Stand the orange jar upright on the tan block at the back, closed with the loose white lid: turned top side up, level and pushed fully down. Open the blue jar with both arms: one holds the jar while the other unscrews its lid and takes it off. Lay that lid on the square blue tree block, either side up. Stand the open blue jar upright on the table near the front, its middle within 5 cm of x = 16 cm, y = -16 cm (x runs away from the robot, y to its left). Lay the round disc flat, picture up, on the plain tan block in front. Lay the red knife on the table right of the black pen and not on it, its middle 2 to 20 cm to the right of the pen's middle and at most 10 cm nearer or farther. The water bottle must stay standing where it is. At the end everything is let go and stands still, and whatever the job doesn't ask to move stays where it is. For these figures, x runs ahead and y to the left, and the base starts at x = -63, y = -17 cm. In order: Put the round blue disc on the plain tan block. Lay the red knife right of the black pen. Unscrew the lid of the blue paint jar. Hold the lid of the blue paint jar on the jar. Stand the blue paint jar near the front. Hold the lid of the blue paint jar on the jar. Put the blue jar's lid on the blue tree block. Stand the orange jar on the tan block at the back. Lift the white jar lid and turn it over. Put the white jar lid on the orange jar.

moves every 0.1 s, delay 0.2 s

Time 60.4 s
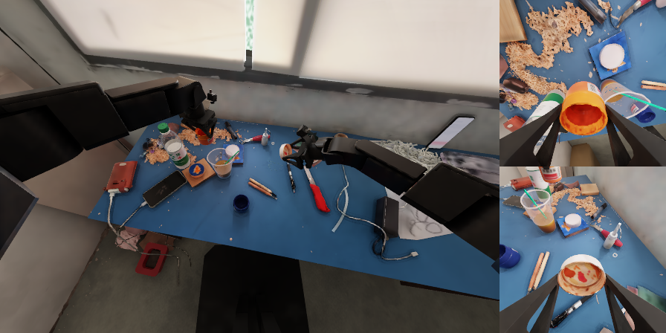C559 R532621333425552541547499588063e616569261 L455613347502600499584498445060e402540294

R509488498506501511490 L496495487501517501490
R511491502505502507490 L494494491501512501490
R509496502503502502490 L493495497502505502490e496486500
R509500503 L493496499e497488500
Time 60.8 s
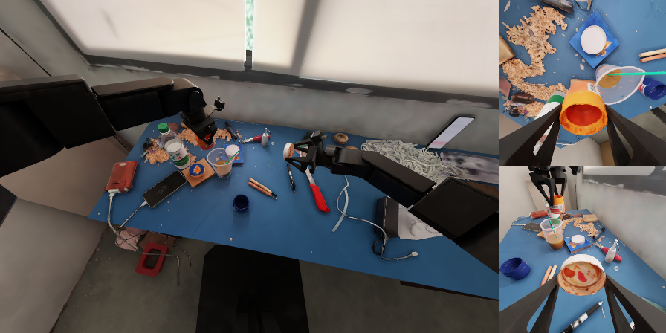C559 R532616330417533544547500588063e618570255 L456612341502600497568496427060e400536294

R508499503 L493496499
R507498504 L494498499
R507498504 L494497499
R507497504 L494497499
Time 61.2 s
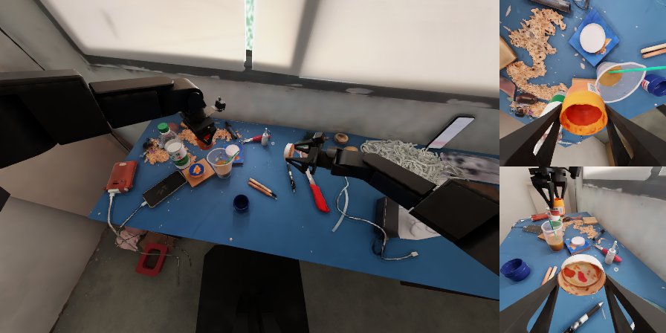C559 R533617330416532545547500588063e618571254 L456612341501600499565499424060e400534294

R506498503 L495497500
R503498502 L498498501
hold
hold
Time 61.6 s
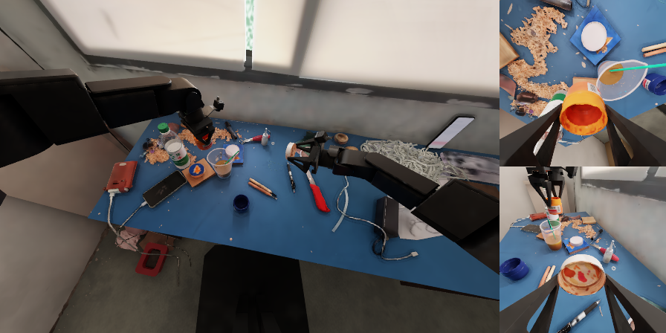C559 R535616331417532546548499588063e618570254 L455611341500600499566499425060e399533294

hold
B506502498
B510504496
B515506494
B518508493
B519509492
B519510492
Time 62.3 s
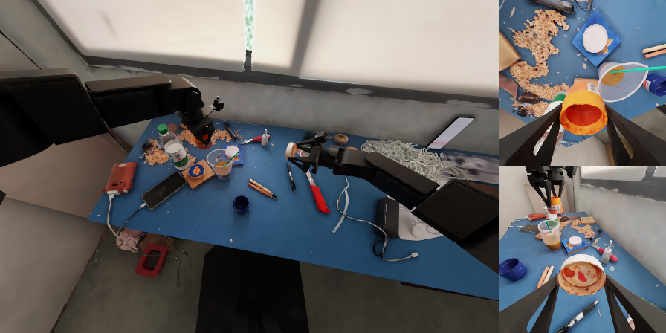C559 R535616332417532546548499588063e618570255 L455611342501600499565499424060e399533295

B519510492
B519510492
B519510492
B519510492
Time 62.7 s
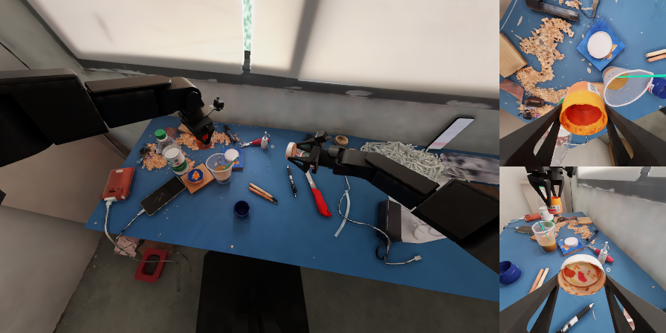C560 R538617339416532544546499589063e624571264 L458611348501600499567499426060e404534299

B519510492
B519510492
B519510492
B519510492
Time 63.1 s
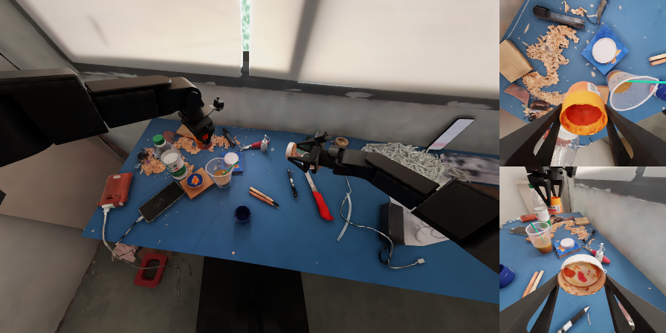C560 R538616334417532545547499588063e623570258 L459610344501600499566499425060e403533296

B519510492
B519510492
B519510492
B519510492
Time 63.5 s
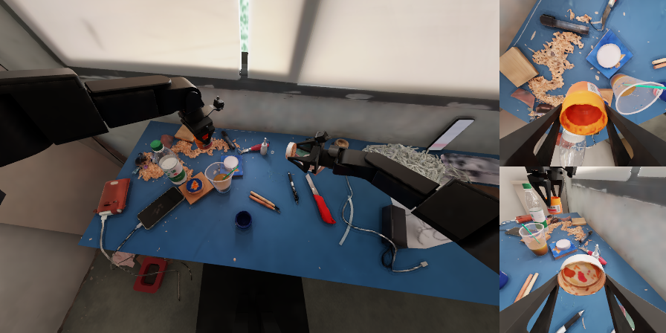C560 R540618333417532545548499588063e624572257 L460612344501600499566499425060e405535296

B518510492
B518509492
B518509492
B519509492
